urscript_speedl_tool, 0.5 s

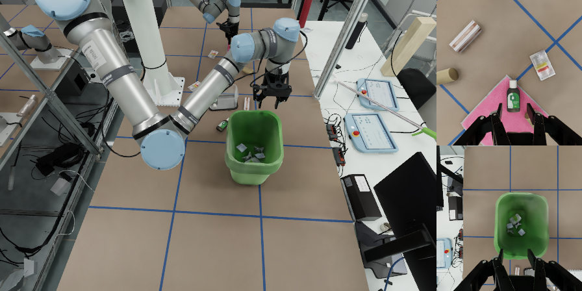R 192 647 636, 0 100 -1, -100 0 6, 61. L 97 940 1544, 0 100 -1, -67 0 74, 60. Camera 1021, -1 82 57, 100 1 0

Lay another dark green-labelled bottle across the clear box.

speedl(in_tool([0.000, 0.000, 0.000, 0.00, 0.00, 0.00]), a=5) # right
rq_move(80) # right
speedl(in_tool([-0.001, 0.000, 0.056, -0.01, -0.01, 0.01]), a=5) # left
rq_move(81) # left
